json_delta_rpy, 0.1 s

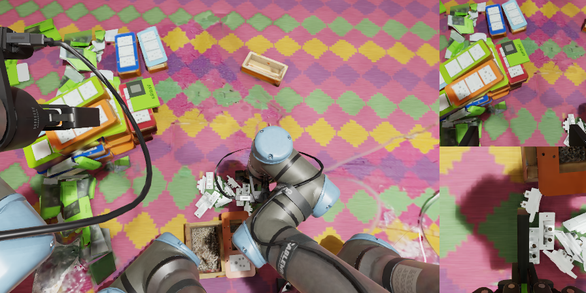R 329 -101 90, 0 0 -100, -1 100 0, 9. L 329 255 491, 50 2 -87, 2 -100 -2, 87. Camera 117 1 874, 39 1 -92, 1 -100 0

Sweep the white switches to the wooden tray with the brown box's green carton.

{"right": {"position": {"x": 0.6, "y": 3.1, "z": 4.5}, "grip": 0.00}}
